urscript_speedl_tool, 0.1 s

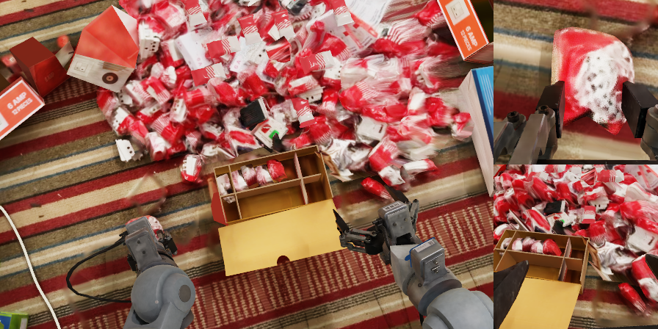R 196 1100 232, -35 58 73, 91 1 42, 101. L -200 1296 191, -23 87 44, 89 1 45, 41. Camera 1328, 0 97 26, 100 0 0

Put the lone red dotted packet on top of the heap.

speedl(in_tool([0.000, 0.000, 0.000, 0.00, 0.00, 0.00]), a=5) # right
rq_move(0) # right
speedl(in_tool([0.177, 0.038, -0.176, -0.01, 0.05, 0.01]), a=5) # left
rq_move(255) # left
